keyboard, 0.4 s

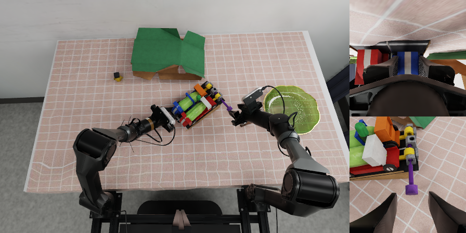R 241 818 357, -41 73 55, 81 0 59, 44. L -22 877 369, 72 43 54, -59 -1 80, 32. Camera 915, -2 93 37, 100 2 0

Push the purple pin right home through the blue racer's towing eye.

R> a2 f8 w2 k1 l1 x1 L> a1 r2 s1 l1 x32
